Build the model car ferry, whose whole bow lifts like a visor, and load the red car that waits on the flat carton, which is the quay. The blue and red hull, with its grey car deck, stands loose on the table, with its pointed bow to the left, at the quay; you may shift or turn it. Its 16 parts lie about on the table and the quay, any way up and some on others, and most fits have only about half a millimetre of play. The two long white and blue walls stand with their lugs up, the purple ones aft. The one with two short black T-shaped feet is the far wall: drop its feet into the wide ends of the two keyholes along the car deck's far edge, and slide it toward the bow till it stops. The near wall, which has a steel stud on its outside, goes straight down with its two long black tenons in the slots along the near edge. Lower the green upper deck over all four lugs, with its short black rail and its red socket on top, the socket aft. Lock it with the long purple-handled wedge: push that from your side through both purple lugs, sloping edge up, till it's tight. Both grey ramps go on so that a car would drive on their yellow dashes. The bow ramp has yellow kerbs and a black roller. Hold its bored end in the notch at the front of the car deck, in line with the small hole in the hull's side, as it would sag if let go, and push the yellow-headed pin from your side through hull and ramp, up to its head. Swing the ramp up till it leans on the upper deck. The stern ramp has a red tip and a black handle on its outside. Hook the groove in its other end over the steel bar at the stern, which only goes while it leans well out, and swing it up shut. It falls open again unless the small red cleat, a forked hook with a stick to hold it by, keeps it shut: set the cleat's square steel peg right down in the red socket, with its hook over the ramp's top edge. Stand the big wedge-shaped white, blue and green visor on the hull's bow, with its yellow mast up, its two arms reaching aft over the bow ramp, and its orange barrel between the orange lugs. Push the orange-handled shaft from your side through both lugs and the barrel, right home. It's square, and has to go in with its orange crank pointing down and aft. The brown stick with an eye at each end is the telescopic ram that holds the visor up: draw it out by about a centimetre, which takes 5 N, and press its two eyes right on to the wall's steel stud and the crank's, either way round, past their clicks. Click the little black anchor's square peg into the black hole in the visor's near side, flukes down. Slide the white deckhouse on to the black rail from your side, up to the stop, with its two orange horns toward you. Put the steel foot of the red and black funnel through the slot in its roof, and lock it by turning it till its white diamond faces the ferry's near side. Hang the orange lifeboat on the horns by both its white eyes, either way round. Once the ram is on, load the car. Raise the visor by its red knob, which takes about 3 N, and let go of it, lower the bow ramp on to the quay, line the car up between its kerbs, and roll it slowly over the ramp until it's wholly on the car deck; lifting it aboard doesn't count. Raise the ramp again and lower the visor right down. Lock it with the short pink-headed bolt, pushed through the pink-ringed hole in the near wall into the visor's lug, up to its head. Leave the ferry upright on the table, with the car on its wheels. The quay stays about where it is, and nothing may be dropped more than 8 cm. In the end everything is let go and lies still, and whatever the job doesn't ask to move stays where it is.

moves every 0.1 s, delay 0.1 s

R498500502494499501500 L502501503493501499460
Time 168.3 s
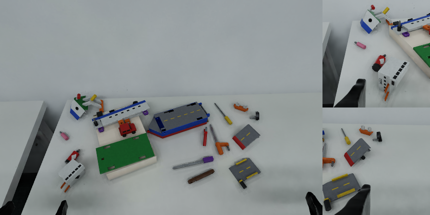C547 R585607287510534593599494492100 L432605285494531595600507504100

R497500504488498501500 L504502505487502499460
R494497508483497501500 L507501510481503498460
R492494511481496501500 L511500513479504497466
R489494515479495502500 L514501517478505497479
R487494518479494502500 L516502520478505497492
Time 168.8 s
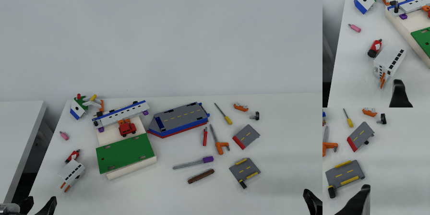C547 R583607290506555583600495496100 L434606289498553585600506499034

R484493523479494502500 L519503524477504498500
R483493526479494502500 L522504528477503499500
R485493525483495502500 L522504532479500501500
R486494522486495501500 L523504535482499502500
R487495517489496502500 L522504533484499501500
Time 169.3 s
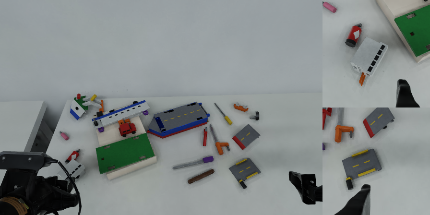C547 R577604299498575566600499504100 L442607301503576565600503493033

R491497510493497501500 L522503533488497502500
R495498505496498500500 L523503534490496503500
R497500502 L525504535491495503500
R498500501 L524504536493494504500
R498499501 L523503536495493504500
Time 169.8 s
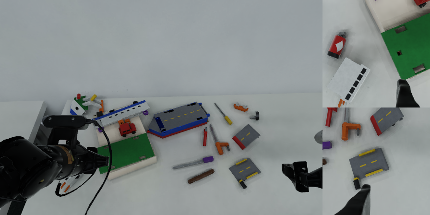C547 R576603301496579561600500506100 L452608316497585553600506496033

R498499501 L523503535497492504500
R498499501 L523502536499491503500
L523502536500490503500
L523502536501489503500
L523502536503488503500
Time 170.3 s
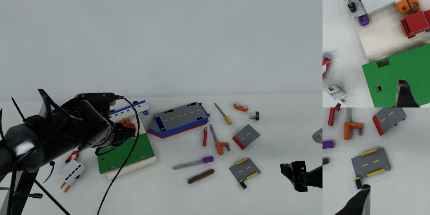C547 R575603301495579561600500507100 L462609332488585551599509508033

L523502536505488503500
L522501536506488502500
L522501536508487501500
L522501537509487501500
L521501535509487501500
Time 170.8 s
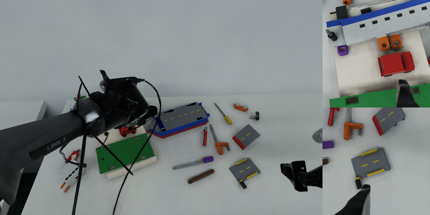C547 R575603301496579561600500507100 L472610347479580556597509524033

L521501535510487500500
L522502535512486499500
L518501529511488499500
L513512521508491499500
L508520514506493499500
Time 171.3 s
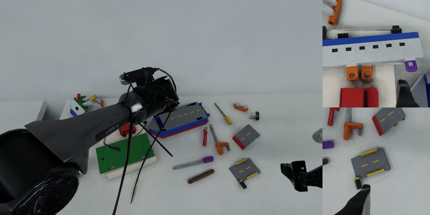C547 R575603301496579561600500507100 L481612361471573562592503540033

L505524511505495499500
L506522509504496500500
L506515507503498500500
L505511504
L504509502
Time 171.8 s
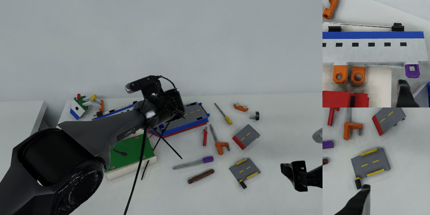C547 R575603301496579561600500507100 L481621363467571562589502546033

L503509501
L503511500
L502512499
L502512499
L501512499
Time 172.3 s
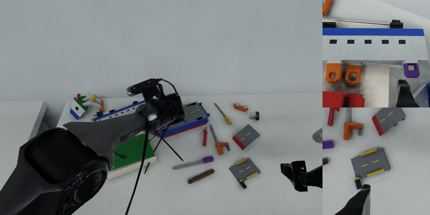C547 R575603301496579561600500507100 L482623364467570563589500546033

L502509499
L501506499
L501504499
L501503499
L501503499
L501503499
L501502498
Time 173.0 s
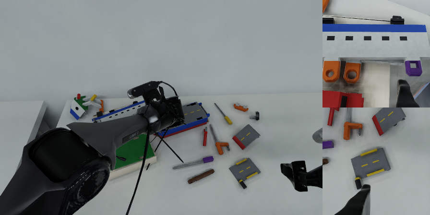C547 R575603301496579561600500507100 L482625364467570563589501546033

L501502499
hold
hold
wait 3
L497502507
L495504513501499500500
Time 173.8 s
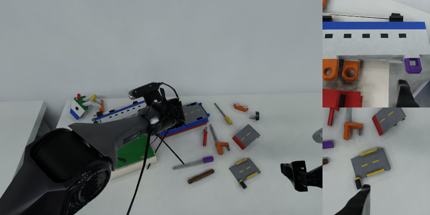C547 R575603301496579561600500507100 L482626364467570564589501545033

L494504515
L493504515
L493504513
L494503512
L495502509
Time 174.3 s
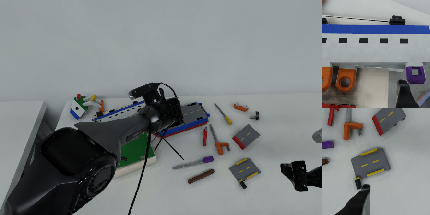C547 R575603301496579561600500507100 L481629367467570563589501546033

L495501508
L495502508
L495502509
L494503509
L495500507
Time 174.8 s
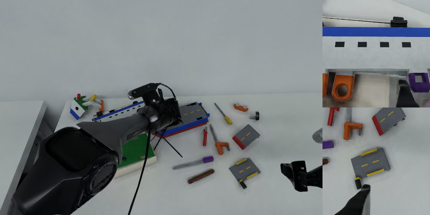C547 R575603301496579561600500507100 L480632370467570563589501546033

L496499506
L497497505
L498497504
L497497503
L497497503
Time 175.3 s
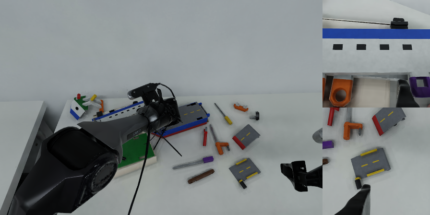C547 R575603301496579561600500507100 L480632370467570564589500546033

L498497503
L498498502
hold
hold
hold
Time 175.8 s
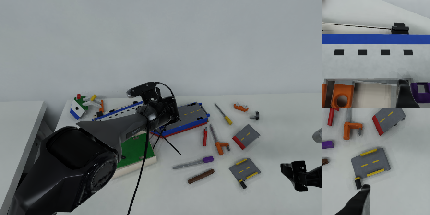C547 R575603301496579561600500507100 L479631371467569564589500546033

hold
L500500500501500500467
L500500500501500500467
L500500499500500500482
hold
L500501498
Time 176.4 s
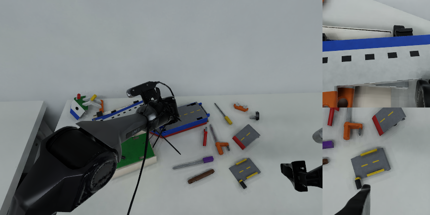C547 R575603301496579561600500507100 L479631371466569565589501545000

hold
hold
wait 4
L500501500500500500533
L501501500500500500533
L501501500500500499523
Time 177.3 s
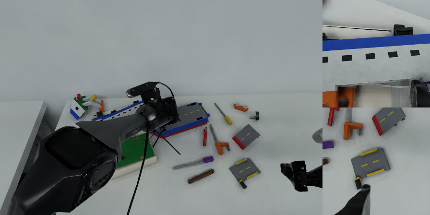C547 R575603301496579561600500507100 L479631371467569564589501545028

hold
hold
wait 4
L504493493
L508486486
L508481483
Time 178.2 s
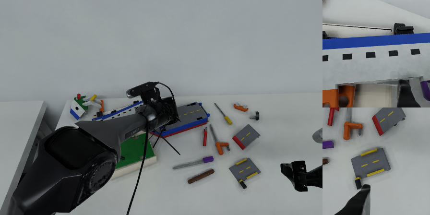C547 R575603301496579561600500507100 L480631370468570564589500545032

L510478483
L505482489
L501489494
L499494497
L498495498
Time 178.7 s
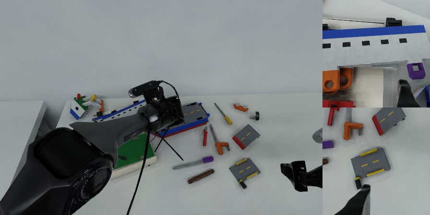C547 R575603301496579561600500507100 L483626366469570565590499544032

L498495498
L499495498
L499495499
L500497500
L500498501
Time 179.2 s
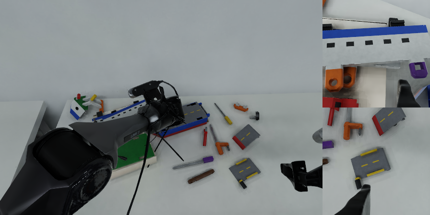C547 R575603301496579561600500507100 L482626365468570564589500545032

hold
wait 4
L502505506501497501491
L504510510501494501491
L504513510500494501495
L499517508499495501500
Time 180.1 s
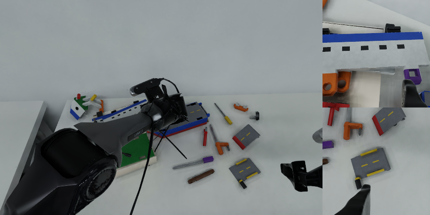C547 R575603301496579561600500507100 L483625368465568565588499548024

L496516506499496501500
L495515506499497500500
L495512504
L494512504
L493512506
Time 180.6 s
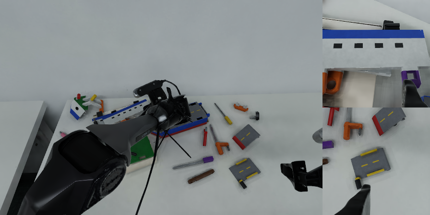C547 R575603301496579561600500507100 L484629370463568564586499551024

L493513507
L493513507
L495510505
L497508504
L498506504
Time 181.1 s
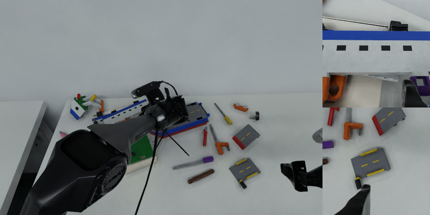C547 R575603301496579561600500507100 L482631371461568562585500552024

L499506503
L499507503
L498506502
L499504501
hold
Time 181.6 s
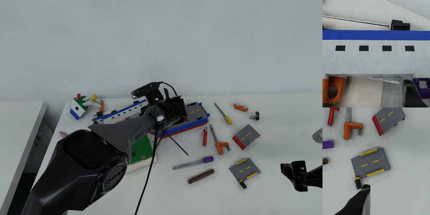C547 R575603301496579561600500507100 L481632372462568562585500552024

hold
hold
hold
hold
L500501500500500501476
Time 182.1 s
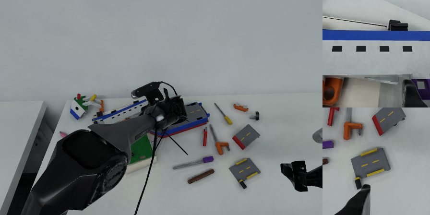C547 R575603301496579561600500507100 L482632372463568563586499552024

L500500500500500501476
L500500499499500500483
L500500499499500500483
L500500500500500500483
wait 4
R489500499501493500460 L500488499
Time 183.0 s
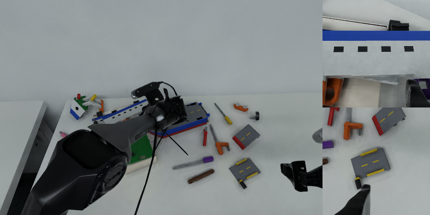C547 R575603301496579561600500507100 L482632372462568563586499552018

R479500499502486500460 L500476499
R470500498503480500460 L499463499
R467500498504478501464 L499450499
R475501498503484501477 L499456500
R477501499503486501491 L500455497500499497490
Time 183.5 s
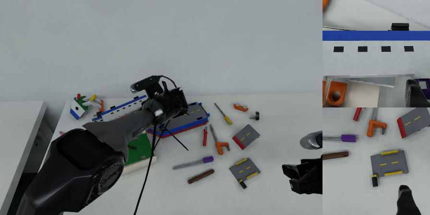C547 R567603301484578561596499527035 L482625372462569562586500552018

R476501499503486501500 L502455493499499495490
R477501499502486500500 L502457492498499494490
R473501498503483500500 L505463487497498488490
R470500498503481500500 L508471482494497483490
R466499499504478501500 L510479478492496479490
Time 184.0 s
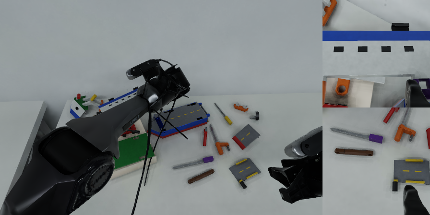C547 R556603300470576557587497550030 L484611368469576558584493554018

R464499499504478501500 L512484476492496478490
R464496500505477501500 L513486476492496477490
R464495500505478501500 L513489475491496478490
R464496500505478501500 L513490475491495478490
R464496499505478501500 L514489476491495477490
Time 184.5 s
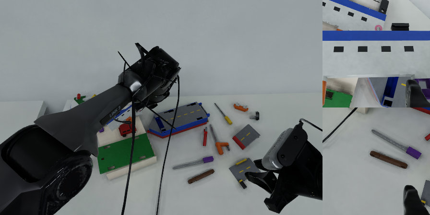C547 R542603300452574548567495574030 L489608358490589544575478563018

R464496499505477501500 L515489476491495477490
R465497499505477501500 L516488477491495477490
R464497497504477501500 L516487477491495477490
R464497496503477501500 L516487477491495477490
R464497495503477501500 L517487477491494477490
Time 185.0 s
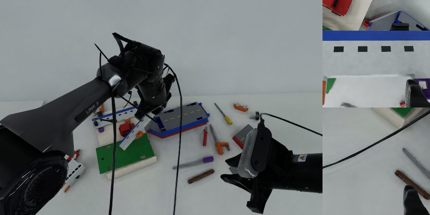C547 R528603300440572534540490591030 L494606348513595530560469573018

R464498494503477501500 L517487478491493478490
R467498494503478501500 L517486478491493478490
R469498494502480501500 L517486478490492478490
R480497495501487502500 L516486478490492478490
R489498496500493502500 L516486478489491479490
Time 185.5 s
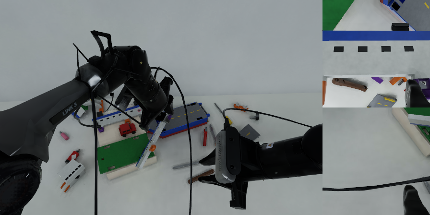C547 R515603300433572519514486598030 L500604338537592517543468584018

R495498496500497502500 L516486478489491479490
R497498497 L516486479489491479490
R498498497 L516485479488490480490
R498498497 L515485479488490480490
R498499498 L515487480487490481490
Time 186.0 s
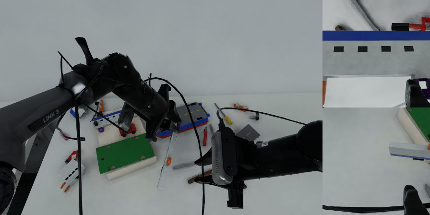C547 R515603299432571518512486598030 L506602328557582506525476594018

R499499498 L514488482488490482490
L511490487492492486490
L507495493496494491490
L504499498499496494490
L502501500500498496490
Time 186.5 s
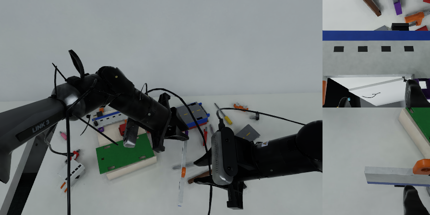C547 R514602299431570518511486598030 L509602322568573502513485598018

L502502500500498497490
L502503500500498497490
L502504500500498497490
L502505500
L502503500
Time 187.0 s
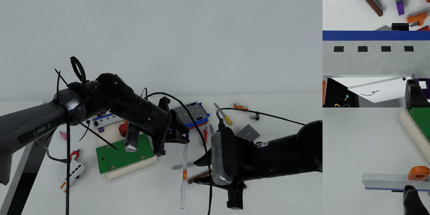C547 R514602299431570518511486598030 L510604322570572502512485598018

L502501501
hold
hold
hold
hold
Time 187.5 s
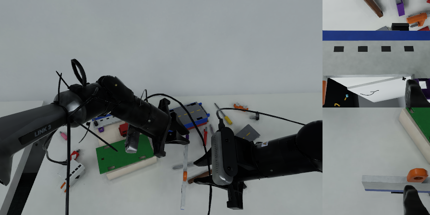C547 R514602299431570518511486598030 L510605322570571503512485598018

hold
hold
hold
hold
hold
